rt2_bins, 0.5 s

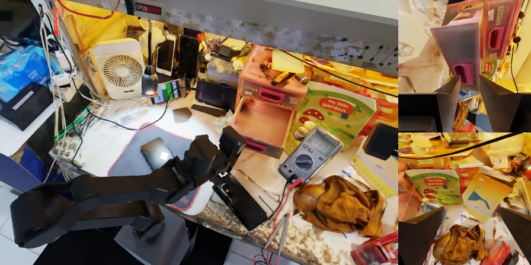R 348 -225 280, 77 1 -63, 2 -100 1, 86. L 282 97 127, 90 -33 -27, 23 -15 96, 27. Camera -95 4 720, 50 30 -81, 49 -87 -2

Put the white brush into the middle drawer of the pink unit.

0 128 128 128 128 128 128 1 105 200 140 218 167 146 70
